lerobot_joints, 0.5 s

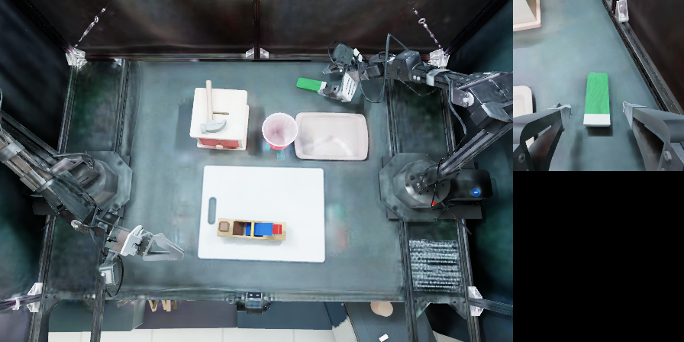R joints -69 9 39 74 35 -112, 326 -210 47, 20 68 -71, 96 -29 -1, 57. L joints -49 -27 63 -51 -34 132, -194 165 226, -39 -90 -21, -11 -19 98, 36. Camera -176 -12 974, 23 1 -97, 1 -100 -1
{"right_j1.pos": -69.0, "right_j2.pos": 9.2, "right_j3.pos": 39.2, "right_j4.pos": 74.4, "right_j5.pos": 34.8, "right_j6.pos": -112.5, "right_grip.pos": 93, "left_j1.pos": -48.8, "left_j2.pos": -27.4, "left_j3.pos": 63.0, "left_j4.pos": -50.8, "left_j5.pos": -33.7, "left_j6.pos": 132.1, "left_grip.pos": 59}

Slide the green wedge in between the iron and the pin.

{"right_j1.pos": -68.9, "right_j2.pos": 11.7, "right_j3.pos": 40.2, "right_j4.pos": 79.3, "right_j5.pos": 34.0, "right_j6.pos": -117.6, "right_grip.pos": 95, "left_j1.pos": -48.7, "left_j2.pos": -27.4, "left_j3.pos": 63.0, "left_j4.pos": -50.8, "left_j5.pos": -33.7, "left_j6.pos": 132.1, "left_grip.pos": 60}
